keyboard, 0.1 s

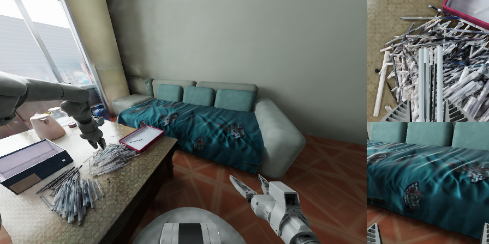R 280 459 297, 0 37 93, 100 0 0, 119. L -559 490 532, -18 97 18, 98 19 -1, 39. Base. Camera 593, 0 49 87, 100 1 0

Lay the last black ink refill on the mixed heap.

L> a1 r9 s8
